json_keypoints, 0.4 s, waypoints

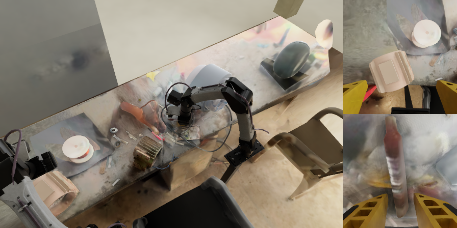R 330 -230 20, 12 -4 -99, 76 -64 12, 34. L 273 450 313, 47 2 -88, 2 -100 -1, 94. Camera -194 189 1037, 48 -31 -82, -52 -85 2
{"right": {"points": [315.4, -225.5, 139.2, 309.9, -212.6, 17.0, 350.9, -247.1, 23.4]}, "left": {"points": [216.2, 447.2, 418.8, 274.2, 392.7, 312.4, 271.8, 506.7, 313.8]}}

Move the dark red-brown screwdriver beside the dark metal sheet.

{"right": {"points": [315.1, -224.9, 133.5, 316.3, -220.3, 12.5, 340.7, -240.7, 16.2]}, "left": {"points": [216.2, 447.1, 418.9, 274.4, 392.6, 312.6, 272.0, 506.6, 314.0]}}
